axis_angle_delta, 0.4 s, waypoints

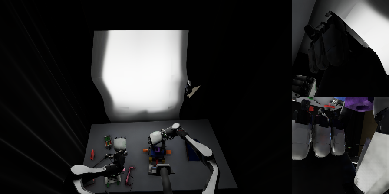R 417 -34 130, -63 8 -77, -11 -99 -1, 34, tips 30 105 75, 33 45 81, 25 75 10, 40 75 -2, 55 74 -17. L 454 222 124, 34 -56 -76, 93 12 33, 64, tips 31 -120 72, 33 -29 76, 16 -73 11, 31 -72 -4, 44 -72 -18. Camera -56 55 1193, 70 -2 -71, -4 -100 -2

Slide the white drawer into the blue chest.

right position: 0.0 0.0 0.0; gripper: 0.0; thumb: 0.0 0.0 0.0; index: 0.0 0.0 0.0
left position: 3.0 4.9 -1.5; rotation: -0.36 0.05 0.93 26.2; gripper: 7.1; thumb: 0.0 0.1 0.0; index: 0.0 -0.1 0.0
